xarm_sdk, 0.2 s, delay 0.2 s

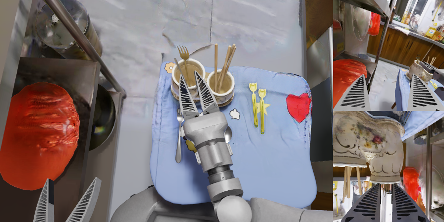R 614 14 176, 93 34 -14, -34 94 0, 28. L 333 257 230, 92 -1 -38, 11 -95 30, 119. Camera 374 3 857, 22 9 -97, 9 -99 -7
right.set_servo_cartesian([614.4, 13.8, 176.1, 179.9, 81.9, -160.2])
right.set_gripper_position(201)
left.set_servo_cartesian([332.6, 257.3, 230.0, 141.9, -61.0, 41.2])
left.set_gripper_position(843)

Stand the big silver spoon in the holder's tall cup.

right.set_servo_cartesian([569.8, -15.0, 198.5, 180.4, 66.7, -158.2])
right.set_gripper_position(361)
